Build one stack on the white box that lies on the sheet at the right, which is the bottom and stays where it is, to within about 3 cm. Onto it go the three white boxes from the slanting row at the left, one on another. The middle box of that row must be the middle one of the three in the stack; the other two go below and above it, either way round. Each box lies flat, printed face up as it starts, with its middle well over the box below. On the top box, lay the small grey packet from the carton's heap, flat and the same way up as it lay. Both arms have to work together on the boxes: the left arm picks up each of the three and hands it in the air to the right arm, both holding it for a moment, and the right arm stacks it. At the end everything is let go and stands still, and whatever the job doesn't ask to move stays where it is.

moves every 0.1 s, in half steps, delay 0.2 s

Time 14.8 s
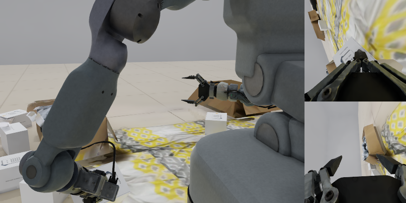C515 R528563547407501536502600502101e677539481 L470623427531566568473575440000e490494386

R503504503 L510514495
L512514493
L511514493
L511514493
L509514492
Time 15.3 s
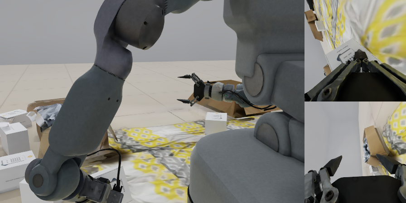C515 R525562545408501540501600501101e673542477 L473627425531567568472574439000e492497386

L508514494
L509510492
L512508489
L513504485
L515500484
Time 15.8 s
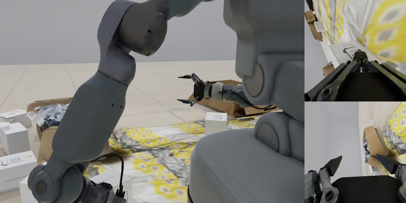C515 R525562545408501540501600501101e673542477 L474630423530567568472575439000e493500387

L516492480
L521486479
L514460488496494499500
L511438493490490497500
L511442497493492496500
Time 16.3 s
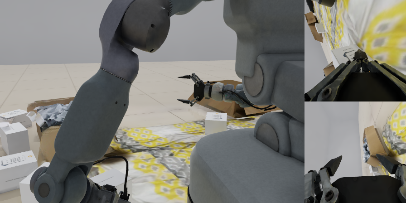C515 R525562545408501540501600501101e673542477 L478628418530567568473574438000e494496384

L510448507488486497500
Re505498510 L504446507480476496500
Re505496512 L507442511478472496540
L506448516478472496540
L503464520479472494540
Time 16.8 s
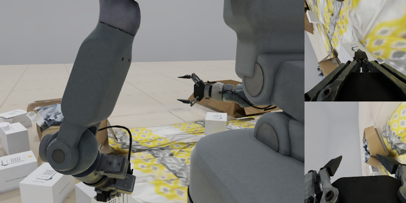C515 R525562545408501540501600501101e674541478 L477615416520577561486564424004e494473375

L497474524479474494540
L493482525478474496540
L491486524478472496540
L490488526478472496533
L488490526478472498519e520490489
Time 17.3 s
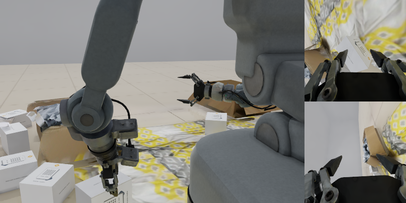C515 R525562545408501540501600501101e674541479 L474608419508588546511545411075e497457372

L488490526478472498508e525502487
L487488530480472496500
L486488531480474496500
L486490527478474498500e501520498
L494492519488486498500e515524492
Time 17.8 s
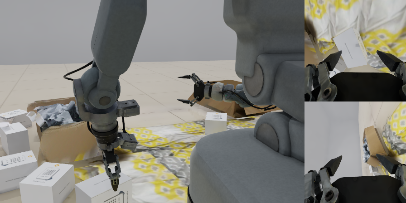C515 R525562545408501540501600501101e674541479 L470607423501597526537524410101e500455371

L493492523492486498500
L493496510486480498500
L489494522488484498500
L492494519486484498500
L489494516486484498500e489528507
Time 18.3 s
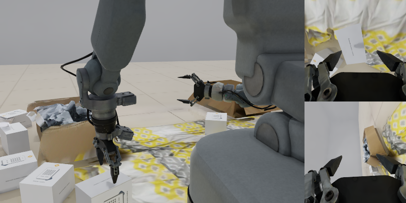C515 R525562545408501540501600501101e674541479 L467605426499599511553510416101e499459371

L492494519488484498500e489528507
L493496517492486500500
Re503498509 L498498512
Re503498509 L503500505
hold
